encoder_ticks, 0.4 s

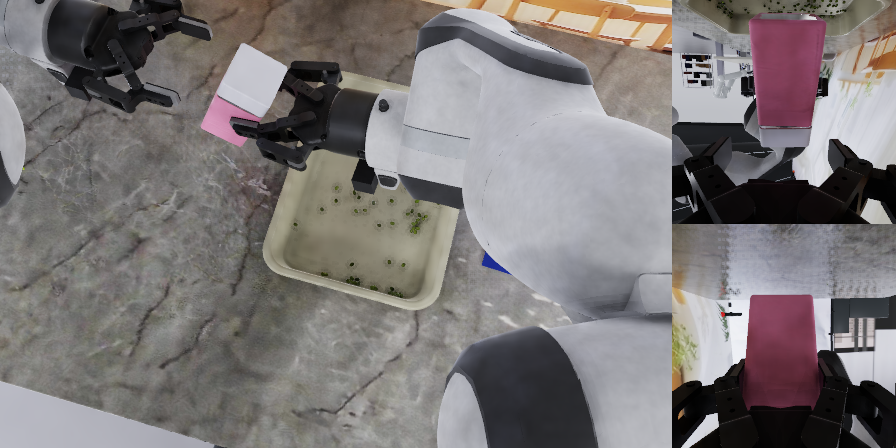R joints 16 40 9 -105 100 117 -11, 556 239 153, 0 98 -19, -100 0 1, 56. L joints 23 47 14 -91 -70 61 -79, 552 308 204, 0 -100 1, 100 0 0, 85. Camera 173 3 871, 35 12 -93, 33 -95 0
2231,2502,2152,852,3187,3378,1927,56,2308,2587,2211,1012,1246,2744,1146,85

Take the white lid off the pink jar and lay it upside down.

2231,2502,2152,852,3187,3378,1927,16,2279,2556,2204,968,1235,2777,1141,85
